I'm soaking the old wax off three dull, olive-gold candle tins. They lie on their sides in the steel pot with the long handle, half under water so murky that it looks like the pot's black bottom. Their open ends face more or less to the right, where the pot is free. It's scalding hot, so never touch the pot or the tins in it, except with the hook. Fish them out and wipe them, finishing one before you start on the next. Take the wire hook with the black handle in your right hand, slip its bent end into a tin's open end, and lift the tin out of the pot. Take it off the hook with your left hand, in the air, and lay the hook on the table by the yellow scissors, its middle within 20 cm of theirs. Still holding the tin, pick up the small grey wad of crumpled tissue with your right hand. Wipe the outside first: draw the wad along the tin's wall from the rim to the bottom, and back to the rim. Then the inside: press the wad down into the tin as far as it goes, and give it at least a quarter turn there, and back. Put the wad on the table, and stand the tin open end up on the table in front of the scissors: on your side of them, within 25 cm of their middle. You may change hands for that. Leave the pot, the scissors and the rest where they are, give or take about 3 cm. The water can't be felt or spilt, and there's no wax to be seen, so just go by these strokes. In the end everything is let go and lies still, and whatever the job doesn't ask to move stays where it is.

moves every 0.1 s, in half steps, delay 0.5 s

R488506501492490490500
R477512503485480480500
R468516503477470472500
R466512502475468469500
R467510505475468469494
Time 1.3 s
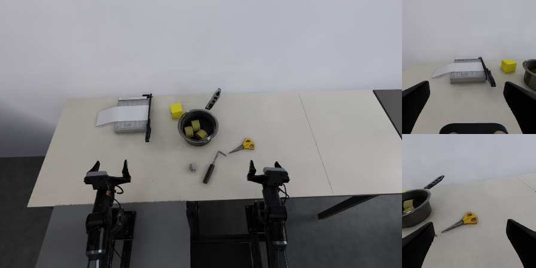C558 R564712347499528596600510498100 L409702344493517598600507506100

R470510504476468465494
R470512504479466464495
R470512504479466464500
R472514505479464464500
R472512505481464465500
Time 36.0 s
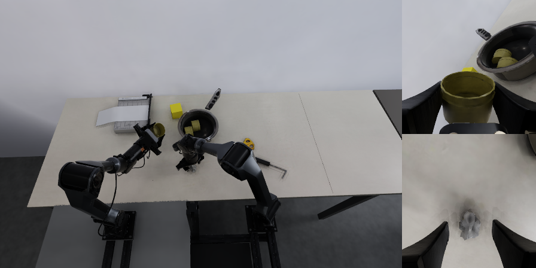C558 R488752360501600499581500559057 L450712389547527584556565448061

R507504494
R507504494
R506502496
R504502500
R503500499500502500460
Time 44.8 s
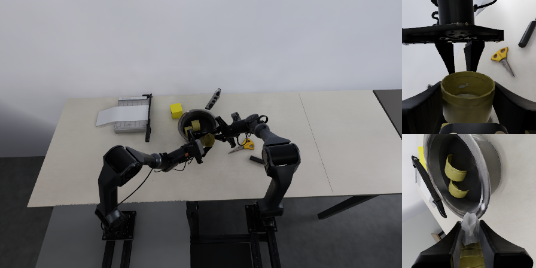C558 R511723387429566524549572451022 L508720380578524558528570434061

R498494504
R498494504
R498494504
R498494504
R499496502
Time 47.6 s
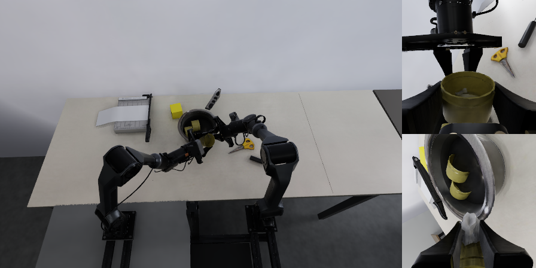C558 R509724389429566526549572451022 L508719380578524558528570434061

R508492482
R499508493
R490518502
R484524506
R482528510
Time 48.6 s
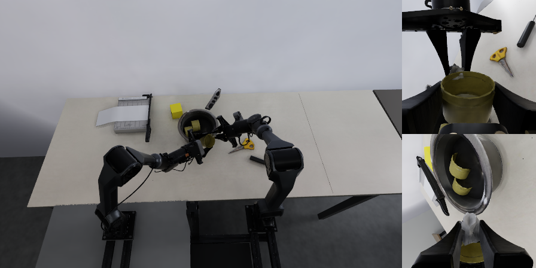C558 R512720386429565526549573451022 L508720379578525558527570434061

R483520508 L502494501
R487516505 L502494501
R490514502 L502494501
R493510501 L500494500
R493510501 L500494500
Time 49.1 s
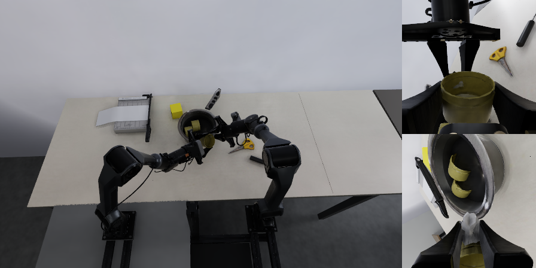C558 R510722388429565526549573451022 L508720379578525558527570434061

R494510499 L499494502
R494510499 L500496500
R496508500 L500496500
R496506498 L502496501
R497504497 L500496500
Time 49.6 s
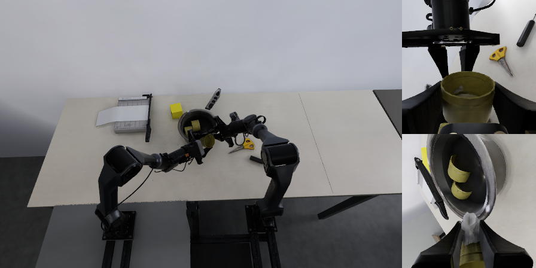C558 R509723388429565527548573451022 L508720380578525558527570434061

R499502497
hold
hold
hold
hold
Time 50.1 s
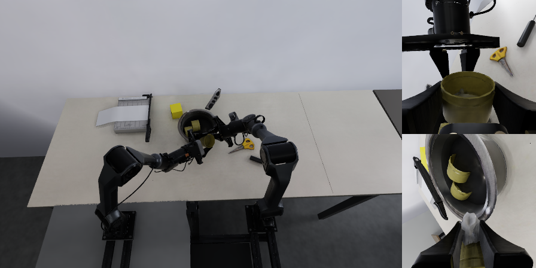C558 R509724389429565526549572451022 L508720380578525558527570434061

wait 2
R505492494
R511486490
R518478484
R527470479
R529468476 L499506502
R528466473 L496512505
R525466474 L496512505
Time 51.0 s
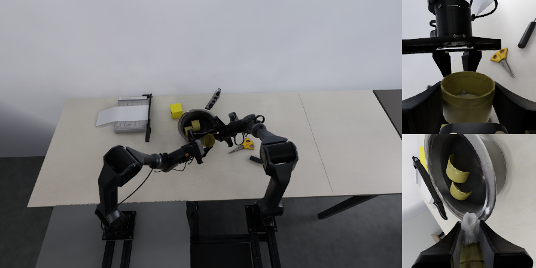C558 R509725389429565525549572451022 L508719380578524558528570434061

R524468476 L496512505
R523470478 L497510503
R524470480 L497510503
R531470485514494493490 L499508502
R537468490526490486490 L499506502
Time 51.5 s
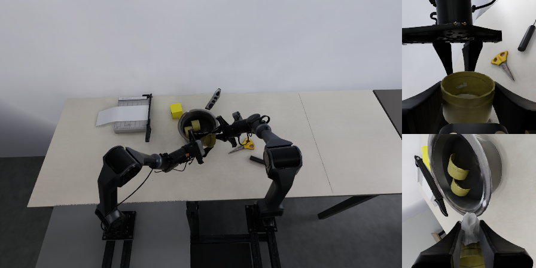C558 R513720386429565525549572452022 L509718379579522558528571435061

R523474484537486477490
R510480483543488473490 L504498495
R498486479545490472490 L504496495
R491488481548490471490 L504496495
R485494489548490471490 L502496496
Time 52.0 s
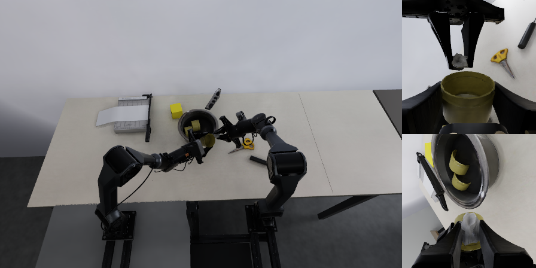C558 R516715382428566524552573455022 L508719380578524558527570434061

R482498496550490472490 L501496498
R483508514550490472490 L501496498
R485512528550492472490 L501496498
R486518540538498480490
R488518545525504489490 L501496498
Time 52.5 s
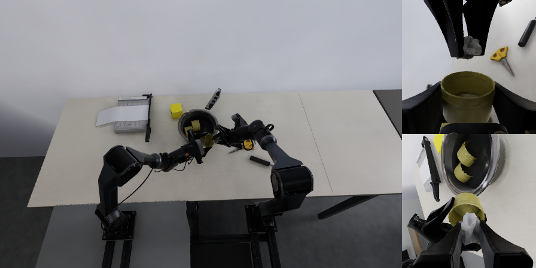C558 R514713374434569529567572482022 L508720380577525558527570434061

R489520543515508496490
R500512535509510500490
R500512533507508499490 L507494494
R502508529505508498490 L504494495
R501510531505508498490 L503496497
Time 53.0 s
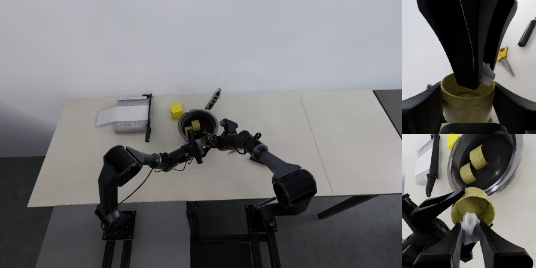C558 R507717373441570540579561508022 L508720380577525558527570434061

R500510533505508498490 L506494496
R500510533507510499490 L509490495
R503508532507510499490 L511486494
R504510530506510496490 L513484491504504495490
R504512530504510495490 L517484488504506495490
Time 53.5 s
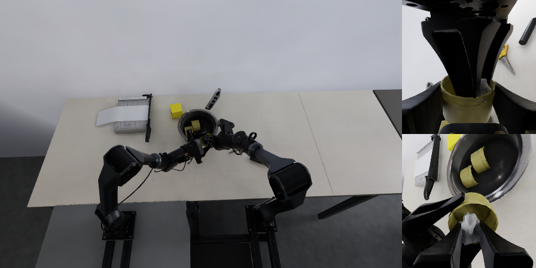C558 R504720375441569541579561510022 L507721381576526559528570434061

R507510529477540516490 L517484488504506495490
R509506528452572538490 L519480487506506496490
R510504526431596556490 L522476486506506496490
R510502526422606561490 L523476484506508496490
R508498521420604565490 L511486496503504497490
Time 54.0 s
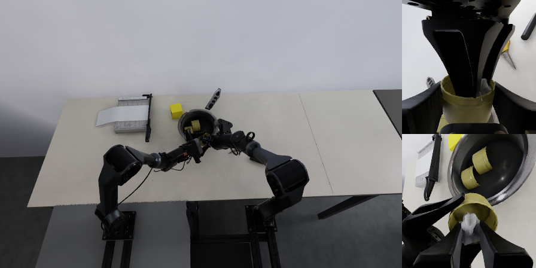C558 R502722377440569542578561511022 L505723382575527561529569433061

R505496518419606567490 L505490502
R504496515419602567490 L503492503
R506498516416606570490 L503490503
R505498513426594563490 L504492502
R505500513434582554490 L504496500
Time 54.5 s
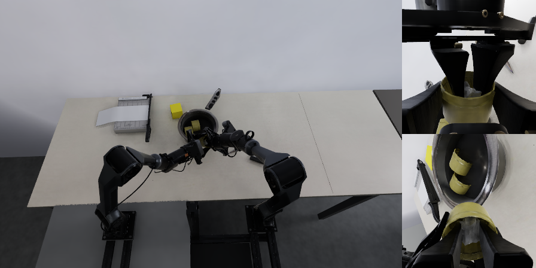C558 R503723379442569544551572454022 L507721380576526559528569434061

R506502511455558537490 L503498499
R506502511470540524490
R507502510508496493490
R506502511538460469490
R508502512565430448490
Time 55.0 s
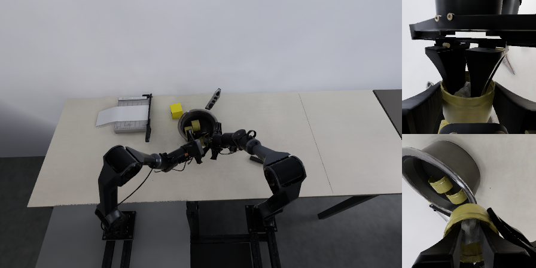C558 R502722380443568545479541411022 L507720380576525559529569434061

R506502511580412435490
R504502511587404429490
R504502511589404428490
R506502511590402427490 L503498497
R507500510590402427490 L503496497
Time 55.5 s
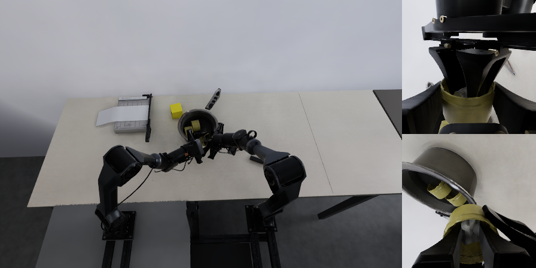C558 R503722380442568545475538411022 L507720381576525559529569434061

R506500511580416435490 L503494499
R504500511572426443490 L503494497
R505500509549450459490 L503494497
R506500507531470475490 L503494497
R507498510517488488490 L501496498
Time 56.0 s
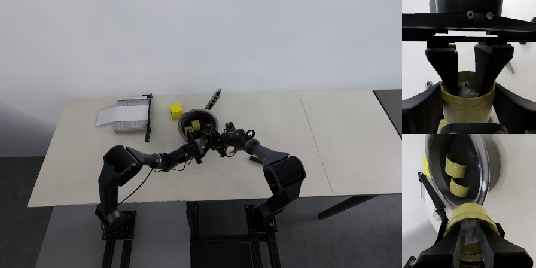C558 R503723380442568544549573452022 L507721381576526560529569434061

R507498510512494492490 L500496500
R507500510509498495490 L500496500
R507500510507500494490
R507500510506502496490
R507500508504502495490
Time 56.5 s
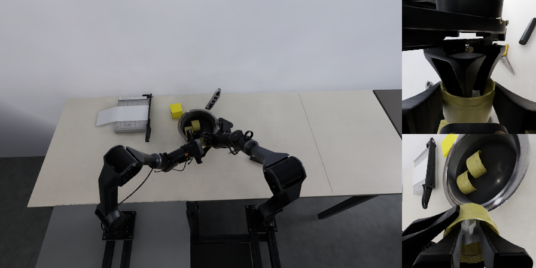C558 R503723380442569544578563504022 L507721381576526559528569434061

R507498510504502495490
R507500508504502495490
R507498510503502497490
R507498510505502498490
R507498510506502496490
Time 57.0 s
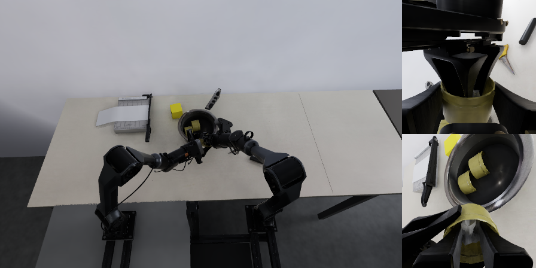C558 R503723380442569544579561507022 L507721381576526559528569434061

R507500510504502495490
R507500510504502495490
R507500510
R518486499503504497490
R531470490503504497490
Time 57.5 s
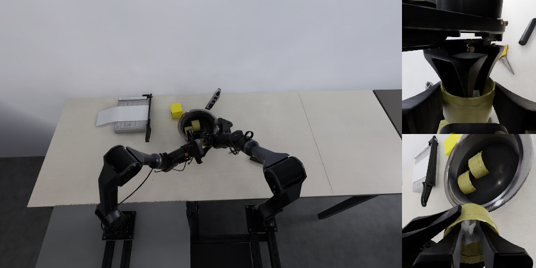C558 R503723380442569544579561508022 L507721381576526559528569434061

R549452474
R560440464 L496512505
R578452469509498489490 L485524513493494506490
R591464482521496479490 L474538519490490508490
R579478496521498479490 L475540517490490508490
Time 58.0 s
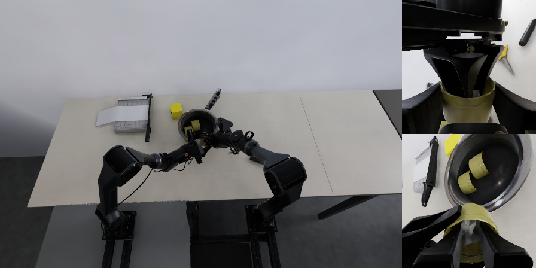C558 R503722379442569545579561508022 L508720380577524559528570434061

R580498512518498475490 L478538514490492508490
R586514523512498473490 L483532508492494507490
R591522528510498469490 L490524502495496506490
R592526529506498468490 L494514499
R595532528502496466490 L497508497
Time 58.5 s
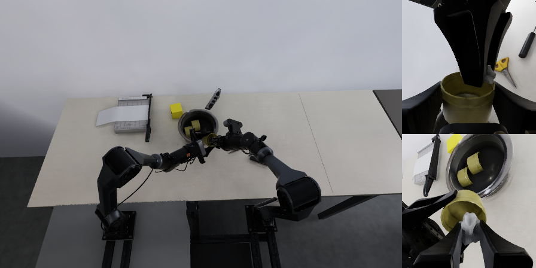C558 R514714371444571543582556514022 L511715378580519556528572436061

R594532529502496466490 L499504497
R595528532501494468490
R596528535501492468490
R594526534499492469490
R594528534496490470490
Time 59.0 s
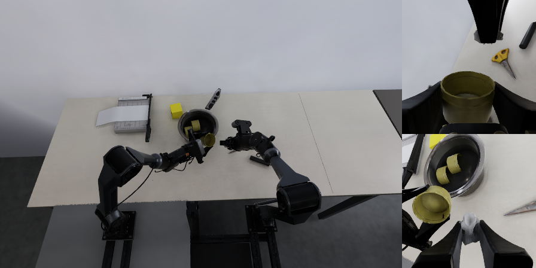C558 R529719372455578543589540521022 L508719380577524559528570435061

R597528533496488470490
R598528531495488472490
R598528531494486473490
R598528531493486473490
R594526529492486474490
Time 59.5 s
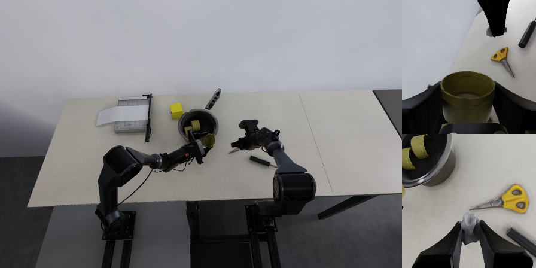C558 R545727375468588535593523527022 L508720380577524559528570435061

R595528528492484474490
R597528528491482476490
R595528528492482479490
R595530528490480478490
R594532525490478478490
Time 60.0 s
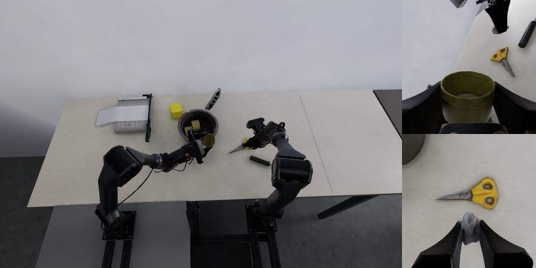C558 R559733378478594525593512536022 L508720380577524559528570435061

R588528524491480481490
R574532520490480482490
R558532517491482487490
R546532514492484490490
R540526514493486490490
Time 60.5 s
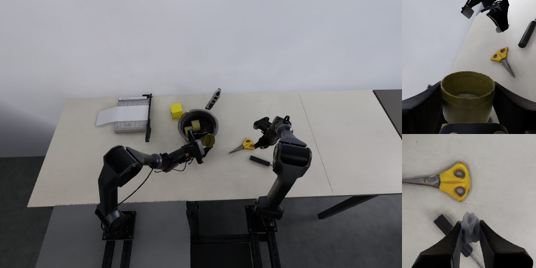C558 R577742382490599511586504550022 L508720380577524559528570435061

R532522512497492492490
R527516512502496495490
R523514513504500495490
R520512514507500494490
R519514515507502494490
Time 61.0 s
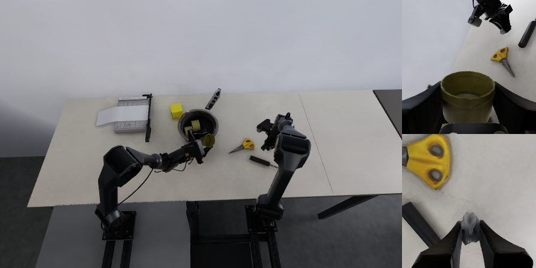C558 R586750384496600499578504563022 L508720380577524559528570435061

R519514515507502494490
R519512515509502495490
R518506515509502495490
R517500516509502495490
R516498514508502497490
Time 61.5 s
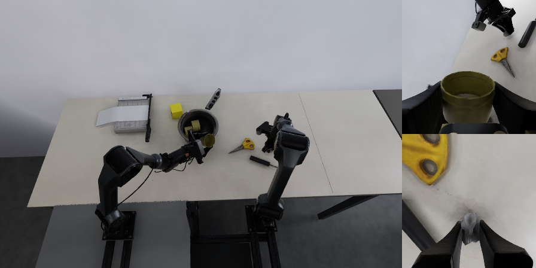C558 R587754383497600494575506566022 L508720380577524559528570435061

R516500514508502497490
R516498514508502497522
R515498511506502496522
R512498508505502498518
R507500503
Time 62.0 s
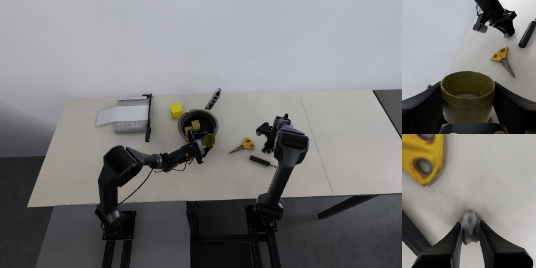C558 R588756383498600494575506566022 L508719380577524559528570435061

R504500502
hold
hold
hold
hold
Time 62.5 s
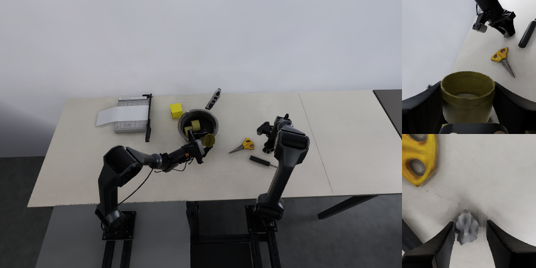C558 R589756385499600497575503566043 L508719380577524559528570435061

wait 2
R494496499
R489494500
R487494501
R487494499
R489494500
R491494500500502500460
R493492501500502500460
R493492501500500500470
R493492501501500498478
R495492502501500498478
R497494501500500500478
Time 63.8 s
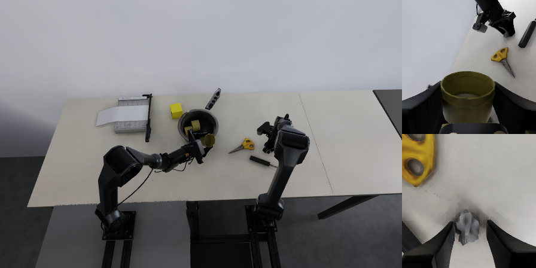C558 R589756385499600497575503566043 L508719380577524559528570435061

hold
hold
hold
hold
hold
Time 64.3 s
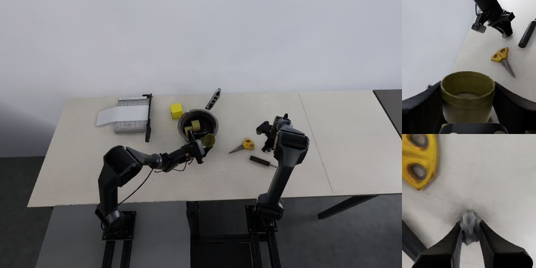C558 R588755385499600498575502566022 L508719380577524559528570435061

hold
R501478503507516503490
R499456502513530506490
R494440499517542512490
R487436494518546515490
R470438489515548520490
R458438486514548522490
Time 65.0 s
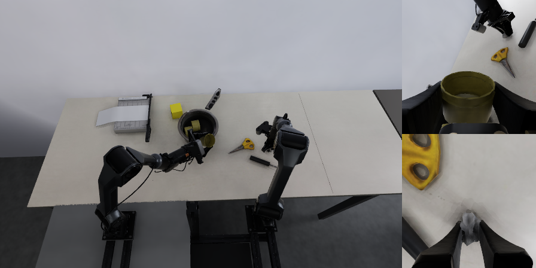C558 R588755385499600497575502566022 L508719380577524559528570435061

R443444481512546527490
R433448478511544529490
R422454478508544532490
R416456477507542534490
R411456478504540535490
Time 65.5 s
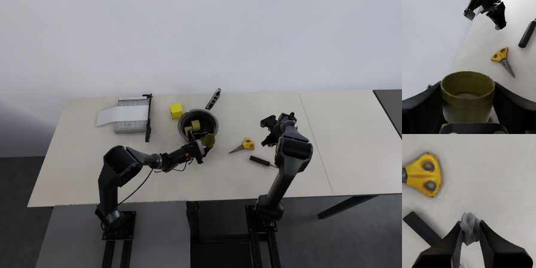C558 R586742386494599510589501545022 L508719380577524559528570435061

R410454477503538537490
R410452477502538538490
R410452477502538540490
R407452478499536541490
R407452478498534543490
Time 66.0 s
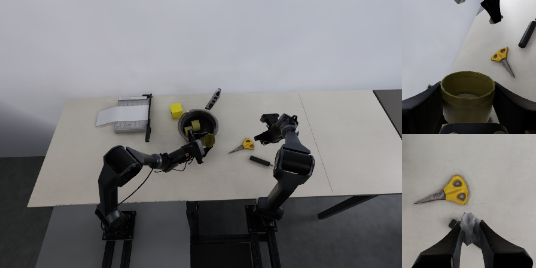C558 R573730382481596521597515517022 L508719380577524559528570435061

R408450476495530544490
R408450476495530546490
R408450476490526546490
R406450475488524547490
R410450477486522546490
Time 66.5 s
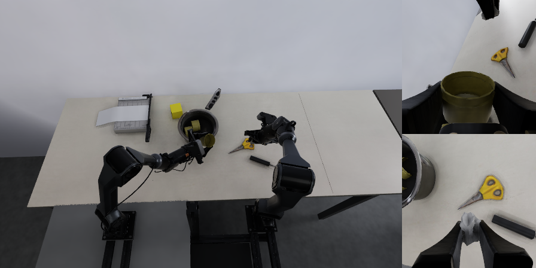C558 R555720377465589530592538494022 L508719380577524559528570435061

R411454478484520545490
R435466484486514535490
R439482490480510530490
R441496495477506527490
R446502498476506524490
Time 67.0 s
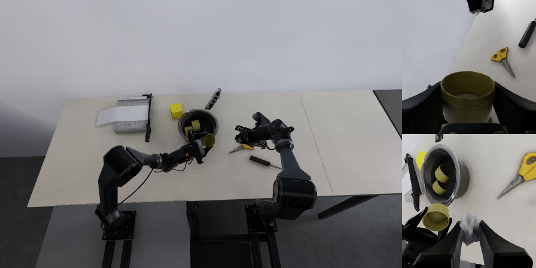C558 R537709373447577535575562476022 L508719380577524559528570435061

R455510506480504520490
R465514510485504513490
R470518513489504510490
R478516514490504507490
R482516516493504506490
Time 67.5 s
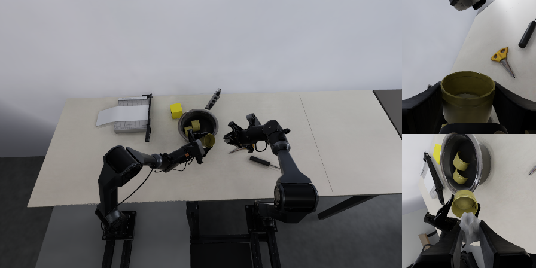C558 R524704369434568532558573463022 L508719380577524559528570435061

R484516517493506506490
R484514517493506506490
R484514517493506506490
R487512514496504505490
R492508514
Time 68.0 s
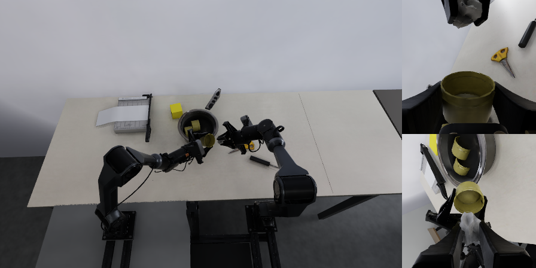C558 R518706369429566525553573456022 L508719380577524559528570435061

R495506511
R497504512
R498506510
R498506510
R499504508
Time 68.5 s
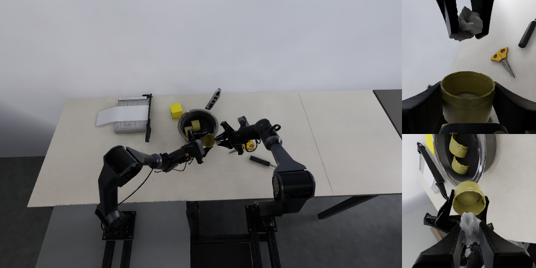C558 R515708370428566524551572453022 L508719380577524559528570435061

R499502506
hold
hold
hold
hold
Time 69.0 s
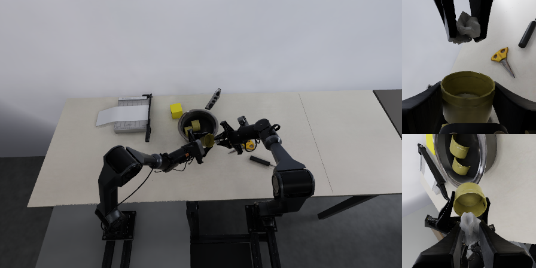C558 R515708371428565524550573452022 L508719380577524559528570435061

R494504499513494491490
R489508500525488483490
R487512501535484476490
R492514499538484473490
R494516499541482472490
R495516502542482471490
R494516504542482471490
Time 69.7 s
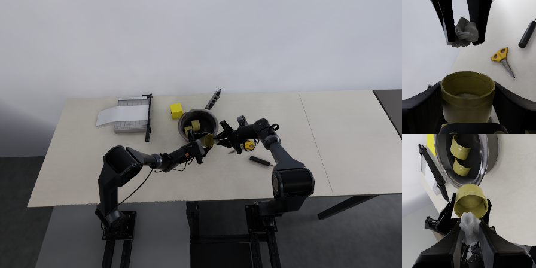C558 R514709372429565525551573455022 L508719380577524559528570435061

R495514506542482471490
R496514509542482471490
R498512510544482471490
R491520516531488481490
R484526521518492489490
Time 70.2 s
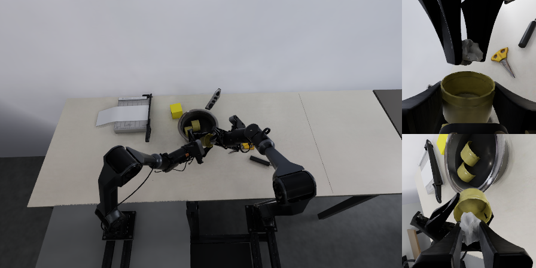C558 R511712372436569535567572481022 L508719380577524559528570435061

R480528520506498496490
R484530517
R484524515
R486518516
R489512515
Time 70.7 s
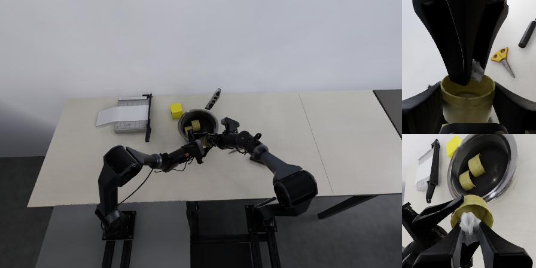C558 R508716375443569545579561507022 L508719380577524559528570435061

R490510513
R494506508
R493508506
R492510507
R492510507 L503496499
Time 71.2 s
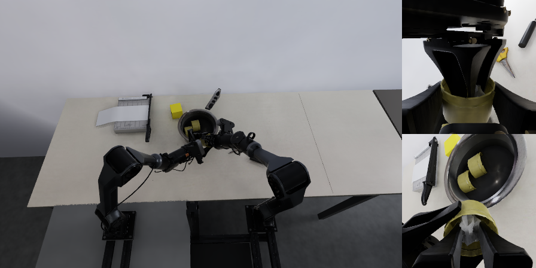C558 R505721378443569545580560508022 L508719380577524559528570435061

R494508504 L505494498
R497506503 L507492494
R499504502 L509490495
R500504500 L509490495
R500504500 L507492494
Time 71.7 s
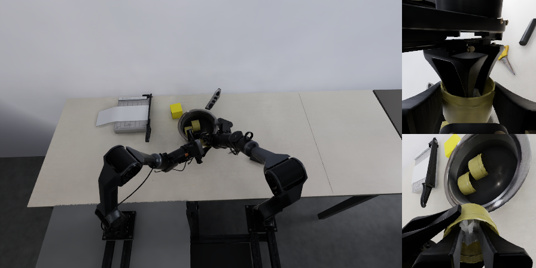C558 R503723380443569546579560508022 L507720381577525559528570435061

R500504500 L507492494
L507492494
L506492496
L506492496
L506492496
L506492496
L506492496
L506492496
L505492498
L505494498
L505494498
L503494497
L503494497
L503494497
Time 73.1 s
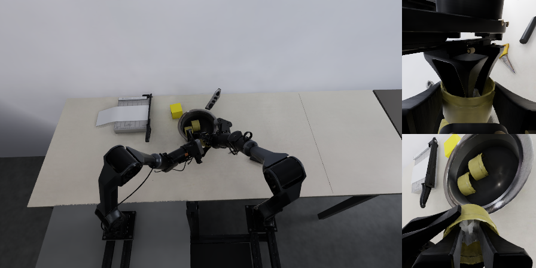C558 R503723380443569546580560508022 L507721381576526560528570434061

L503494497
L503494497
L503494497
L503496499
L503496499
L503496499
L503496499
L503496499
L503496499
L503496499
L503496499
L503496499
L503496499
R512484488
R526468477
R544446461
R558432449 L496506505
R573446454506496492490 L486520511494496504490
R587464463515492481490 L470538522490490508490
R573482474515492481490 L466544526487488509490
R573502489511492476490 L470542522488488508490
R581520499504492471490 L475532517490490507490
R584528503501492468490 L486524507494494504490
